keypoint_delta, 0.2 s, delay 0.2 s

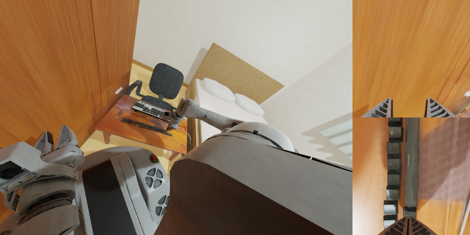R 201 651 487, 0 99 14, 6 -14 99, 0. L -251 402 184, -55 36 75, 70 -30 65, 35. Base. Head -43 54. Camera 687, 29 67 68, 92 -39 0

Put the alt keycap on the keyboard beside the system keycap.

R498509502501500501501499501 L500500500503498503497501497 B500500500 E500500
